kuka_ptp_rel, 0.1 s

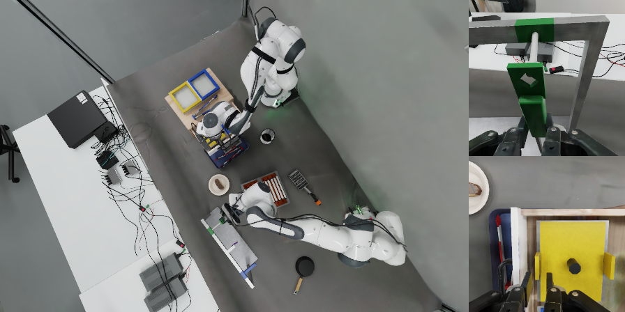R joints 9 -2 5 -129 -1 127 10, 496 -386 219, 0 -3 -100, 14 -99 3, 18. L joints -30 42 -19 -79 76 128 -96, 695 40 225, 77 14 -62, 17 -99 -2, 20. Camera 563 -58 1479, -8 -15 -99, -86 50 0

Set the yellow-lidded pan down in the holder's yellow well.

R: GRIP(18.5)
L: PTP_REL {A1 0.08, A2 0.32, A3 -0.03, A4 0.48, A5 0.00, A6 0.01, A7 0.25}
L: GRIP(0.0)
